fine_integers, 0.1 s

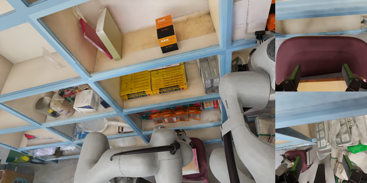R 346 -361 284, 48 1 -88, -3 -100 -3, 87. L 245 12 -378, 34 3 -94, 7 -100 0, 88. Camera -158 -197 1006, 51 34 -79, 10 -94 -33
34594,-36130,28385,-30238,507,-7717,8738,24541,1201,-37767,-30777,-1067,-5358,8760

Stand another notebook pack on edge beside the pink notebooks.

34592,-36130,28386,-30238,508,-7717,8747,24575,1126,-38101,-30835,-1248,-5421,8754
